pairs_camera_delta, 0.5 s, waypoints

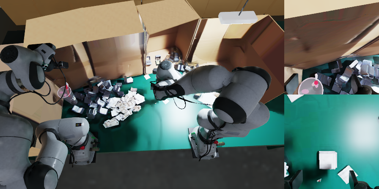R 132 -28 1186, 1 37 93, 100 1 -2, 80. L -479 -155 932, 1 -3 100, 100 -9 -1, 89. Camera 1156, -1 -44 -90

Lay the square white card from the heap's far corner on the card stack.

R: position x=-3 y=-15 z=-32 rotation rx=+3.6 ry=-0.4 rz=-0.7 grip=-1 | L: grip=+1
